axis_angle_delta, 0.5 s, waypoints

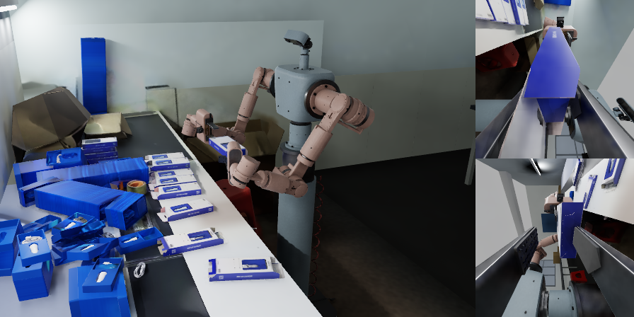R 397 -61 305, -8 100 0, 0 0 -100, 47. L 384 130 282, -27 -96 0, 0 0 100, 29. Camera 944 1739 874, -32 -88 -34, -94 34 0

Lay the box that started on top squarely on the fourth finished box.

right position: 0.0 -0.1 -0.8; rotation: -0.84 0.42 0.33 0.3; gripper: 4.6
left position: 0.1 -0.2 0.1; rotation: -0.54 0.30 0.79 0.5; gripper: 2.5
